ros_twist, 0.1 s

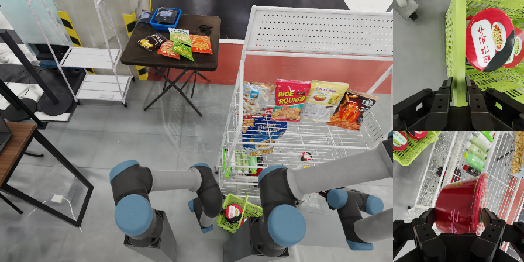R 281 -596 750, 56 21 -80, 74 32 60, 69. L 256 -134 188, -15 -35 -93, -36 -85 38, 17. Camera -165 48 1849, 56 2 -83, 6 -100 2

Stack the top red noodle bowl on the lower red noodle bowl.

right_twist: {linear: {x: 0.017, y: 0.021, z: -0.374}, angular: {x: -0.04, y: 0.23, z: 1.21}}
right_gripper: {position: 0.043}
left_twist: {linear: {x: 0.000, y: 0.000, z: 0.000}, angular: {x: 0.00, y: 0.00, z: 0.00}}
left_gripper: {position: 0.000}
